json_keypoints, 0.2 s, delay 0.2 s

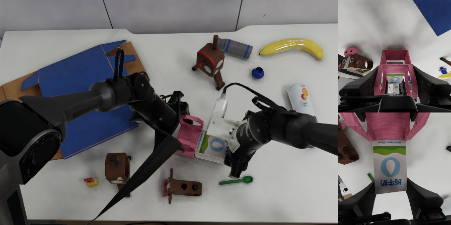R 223 -135 61, 5 18 -98, 95 -32 -1, 61. L 263 -12 71, -15 -48 -86, 96 -29 -1, 74. Camera -11 -21 851, 40 5 -92, 1 -100 -5
{"right": {"points": [216.5, -156.8, 179.3, 184.2, -121.8, 61.9, 261.2, -147.8, 61.1]}, "left": {"points": [281.8, 45.7, 174.4, 308.3, -25.4, 70.3, 218.5, 1.9, 71.1]}}

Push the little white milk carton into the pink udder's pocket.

{"right": {"points": [217.7, -158.1, 170.0, 209.3, -118.7, 55.1, 248.2, -131.8, 55.1]}, "left": {"points": [281.6, 45.8, 174.4, 288.3, -19.3, 70.4, 237.8, -3.8, 70.9]}}
